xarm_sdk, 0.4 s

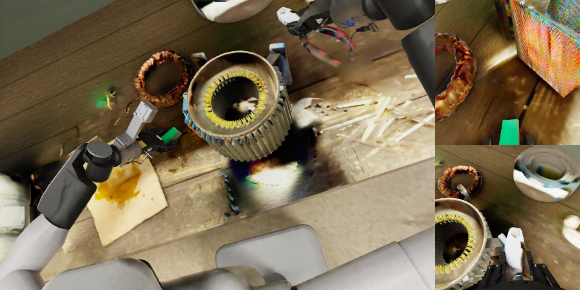R 515 -347 308, 62 39 -68, 54 -84 0, 29. L 508 96 31, 43 -37 -83, -82 -55 -18, 54. Camera 73 -256 858, 38 22 -90, -21 -93 -31
right.set_servo_cartesian([515.1, -347.1, 308.0, 179.7, -46.9, 32.8])
right.set_gripper_position(349)
left.set_servo_cartesian([508.2, 95.7, 30.6, -167.8, -32.3, -62.8])
left.set_gripper_position(649)

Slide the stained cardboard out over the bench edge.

right.set_servo_cartesian([515.1, -346.4, 308.6, 179.7, -47.0, 32.8])
right.set_gripper_position(0)
left.set_servo_cartesian([494.6, 111.5, 62.1, -168.4, -32.4, -62.1])
left.set_gripper_position(662)
